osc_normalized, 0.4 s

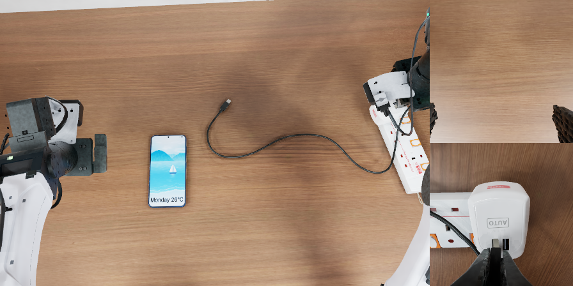R 425 -362 89, 3 0 -100, 98 18 3, 7. L 345 287 114, 44 -2 -90, -5 -100 0, 88. Camera 44 44 906, 35 -2 -93, -6 -100 0

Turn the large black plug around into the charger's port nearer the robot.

[-0.037, 0.006, -0.100, 0.017, 0.065, -0.006, 1.00, 0.000, 0.000, 0.000, 0.000, 0.000, 0.000, -1.00]
